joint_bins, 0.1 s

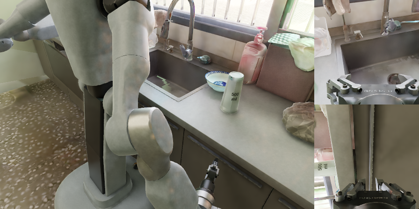R joints -109 46 24 52 104 -29 -77, 173 -484 -73, 91 37 -16, -17 0 -99, 21. L joints 128 -70 -73 -136 -27 30 31, 311 330 138, 79 -24 -56, -30 -95 -2, 102. Camera -354 -729 596, 54 60 -59, 75 -67 0

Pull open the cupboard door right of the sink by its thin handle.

128 128 128 129 128 128 129 50 128 128 128 128 128 128 128 255
